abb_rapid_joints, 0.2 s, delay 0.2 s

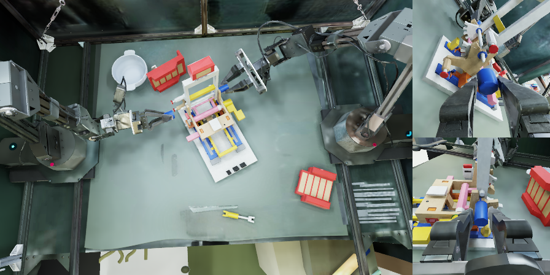R joints -47 18 35 93 61 39, 153 -52 108, -38 86 -35, 91 41 2, 18. L joints 11 9 76 -2 -78 -55, 70 126 108, 22 -97 -13, -52 -22 82, 26. Camera -204 20 861, 26 -1 -97, -6 -100 -1
T_ROB_R: MoveAbsJ [-47.2,17.6,34.9,92.6,61.2,38.9], vmax, fine, tool0;
T_ROB_R: g_MoveTo 17.8;
T_ROB_L: MoveAbsJ [11.3,9.3,76.0,-1.5,-78.4,-55.5], vmax, fine, tool0;
T_ROB_L: g_MoveTo 25.6;

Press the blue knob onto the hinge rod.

T_ROB_R: g_MoveTo 0.0;
T_ROB_L: MoveAbsJ [14.0,10.4,73.7,1.7,-77.7,-55.9], vmax, fine, tool0;
T_ROB_L: g_MoveTo 0.0;
